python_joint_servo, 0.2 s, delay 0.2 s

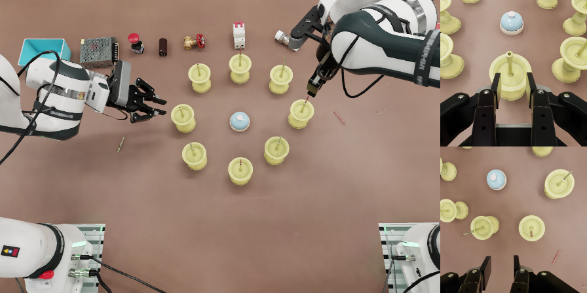R joints 37 -4 0 -125 11 118 -22, 380 -191 278, -14 11 -98, 80 -58 -18, 32. L joints -9 7 -9 -146 -86 132 145, 401 232 140, 0 -79 -62, -100 0 0, 31. Camera -36 21 1051, 32 4 -95, 0 -100 -4
right.servo_j([0.654, -0.071, -0.006, -2.179, 0.188, 2.054, -0.387])
right.gripper.move(0.032)
left.servo_j([-0.160, 0.129, -0.159, -2.542, -1.493, 2.302, 2.530])
left.gripper.move(0.031)

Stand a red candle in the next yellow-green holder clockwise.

right.servo_j([0.592, 0.212, -0.072, -2.014, 0.032, 1.890, -0.148])
left.servo_j([-0.161, 0.186, -0.161, -2.498, -1.493, 2.307, 2.537])
left.gripper.move(0.032)
